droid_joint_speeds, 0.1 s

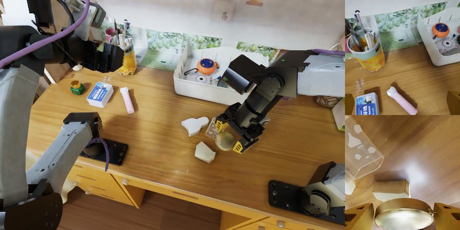R joints 59 82 54 -56 -15 100, 95 -75 80, -16 21 -96, -67 -74 -5, 54. L joints 16 25 50 -62 25 17, 169 289 247, 81 -20 -55, -23 -97 2, 87. Camera -198 20 560, 56 13 -82, 25 -97 1

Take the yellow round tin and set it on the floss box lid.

[-0.07, 0.42, 0.57, -0.11, 0.02, 0.02, 0.86, -1.17, -0.31, -0.39, 0.24, -0.70, -0.46, 0.05]
